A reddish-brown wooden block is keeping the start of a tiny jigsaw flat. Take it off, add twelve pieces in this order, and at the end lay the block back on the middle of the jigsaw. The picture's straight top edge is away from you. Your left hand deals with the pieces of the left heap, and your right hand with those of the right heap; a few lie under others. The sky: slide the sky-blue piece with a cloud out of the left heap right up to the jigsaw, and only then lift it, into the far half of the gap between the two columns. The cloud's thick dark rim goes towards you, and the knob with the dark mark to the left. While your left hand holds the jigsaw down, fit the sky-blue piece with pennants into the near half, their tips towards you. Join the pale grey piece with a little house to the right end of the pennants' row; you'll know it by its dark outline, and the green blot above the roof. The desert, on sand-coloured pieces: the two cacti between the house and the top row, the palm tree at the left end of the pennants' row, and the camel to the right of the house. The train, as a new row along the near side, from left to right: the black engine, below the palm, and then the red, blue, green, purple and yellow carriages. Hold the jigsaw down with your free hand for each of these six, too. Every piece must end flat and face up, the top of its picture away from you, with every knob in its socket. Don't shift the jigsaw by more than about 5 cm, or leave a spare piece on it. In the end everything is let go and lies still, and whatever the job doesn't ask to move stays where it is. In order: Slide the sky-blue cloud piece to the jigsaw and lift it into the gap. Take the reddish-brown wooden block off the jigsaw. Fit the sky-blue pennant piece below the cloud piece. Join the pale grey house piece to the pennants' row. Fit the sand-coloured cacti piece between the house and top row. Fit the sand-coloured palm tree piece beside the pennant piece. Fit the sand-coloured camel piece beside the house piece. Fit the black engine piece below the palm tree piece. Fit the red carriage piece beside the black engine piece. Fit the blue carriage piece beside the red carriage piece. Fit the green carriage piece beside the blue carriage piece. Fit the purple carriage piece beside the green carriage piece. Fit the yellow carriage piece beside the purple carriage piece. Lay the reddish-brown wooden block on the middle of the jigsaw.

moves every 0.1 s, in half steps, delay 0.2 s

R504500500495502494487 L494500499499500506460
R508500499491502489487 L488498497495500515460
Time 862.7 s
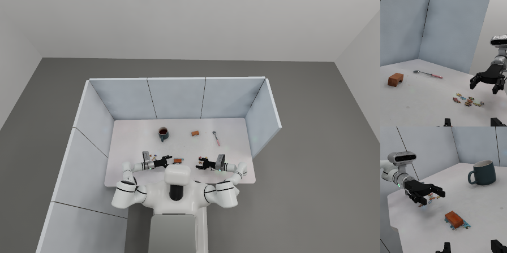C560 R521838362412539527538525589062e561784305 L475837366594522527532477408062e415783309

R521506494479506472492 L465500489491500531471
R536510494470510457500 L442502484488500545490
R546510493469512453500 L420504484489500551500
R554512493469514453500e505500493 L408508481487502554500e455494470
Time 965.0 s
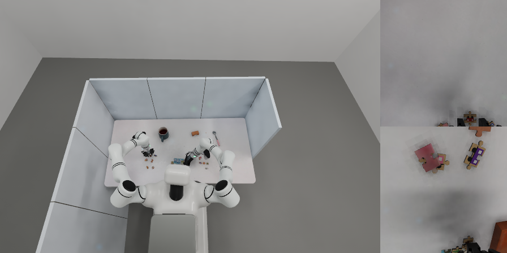C560 R494857365453586483505483402000e559762338 L426854383500600500588500548025e402747341

L506512499
L508510497
L504508498
L504506498
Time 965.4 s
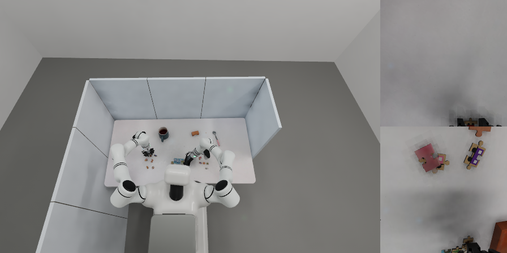C560 R494857365453586483505483402000e559762338 L426856383500600500587500548025e404749342

L504506498
L504504496
L504504496
L502504498500500500495
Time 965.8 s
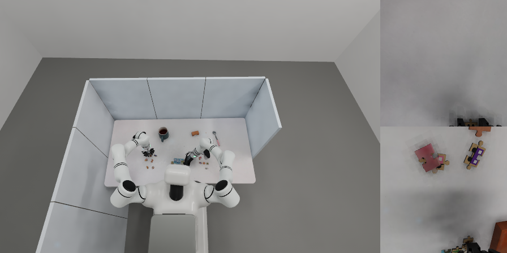C560 R494857365453586483505483402000e559762338 L426857383500600500587500549025e404749342

L500506498500500500495
L500506498
L500504498
hold
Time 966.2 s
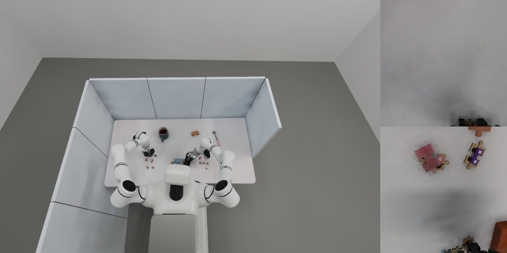C560 R494857365453586483505483402000e559762338 L426857383500600500587500549021e404749342

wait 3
L502502498500500500494
L502502498500500500494
L502500498
hold
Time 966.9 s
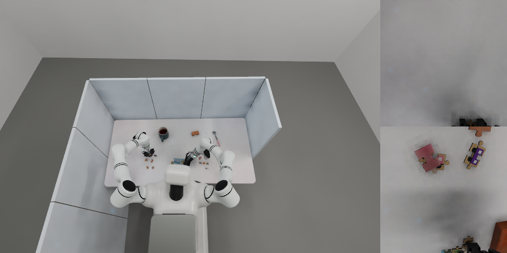C560 R494857365453586483505483402000e559762338 L426857383500600500587500549019e404749342

hold
L500500500500500500506
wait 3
L500490500
L500478500
L504464500500480500500
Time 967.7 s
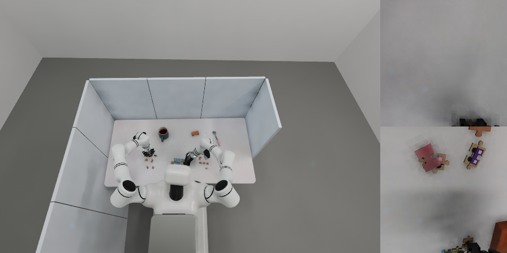C560 R494857365453586483505483402000e559762338 L427857383501600500588500548019e404749342

L510458501500462502500
L534464499500436502500
L554472495502412502500
L573482487502408500500
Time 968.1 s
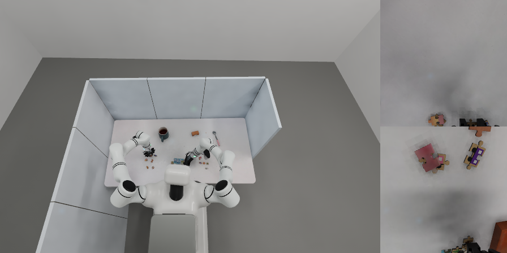C560 R494857365453586483505483402000e559762338 L432850381500600499560501580019e404746343

L583488484500408500500
L587494481500406500500
L589498481502406500500e551528505
L588502479500408500500e556534500
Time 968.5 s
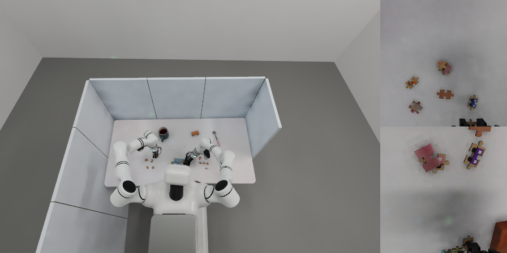C560 R494857365453586483505483402000e559762338 L446848378500600500498500600019e410747345

L586508477498408500500
L586510477500406500500
L586508477500406500500
L578506480500408500500
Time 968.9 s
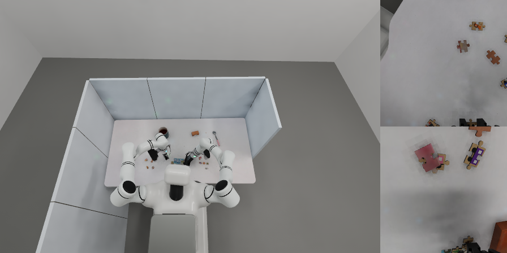C560 R494857365453586483505483402000e559762338 L463850374500600500430500571019e422752345

L569506483500410500500
L543504488500438500500
L521502494500468500500
L504498502500486502500
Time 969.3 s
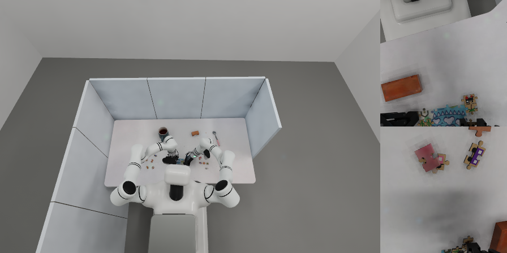C560 R494857365453586483505483402000e559762338 L476851371501600500401501516019e432755344

hold
hold
hold
hold
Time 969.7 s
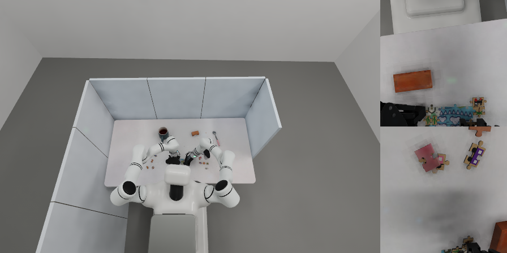C560 R494857365453586483505483402000e559762338 L477851371500600500400500510019e433755344

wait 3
L499504492500498500500
L500508482
L497514470500496500500
L497518466
L495518472500498500500
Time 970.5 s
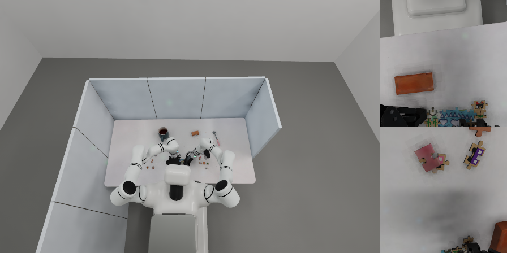C560 R494857365453586483505483402000e559762338 L477852368500600500400500507019e432757343

L496516480
L499514490
L502512496e502494504
L502508498e503490506
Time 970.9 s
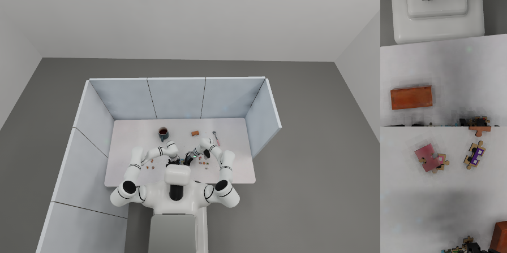C560 R494857365453586483505483402000e559762338 L476855364500600500400500506019e430759342

L502502504
L498502504
L498502502
hold
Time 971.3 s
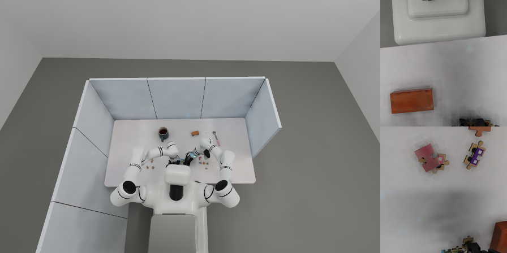C560 R494857365453586483505483402000e559762338 L477856364500600500400500506019e431758342

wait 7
L498500500
hold
hold
hold
hold
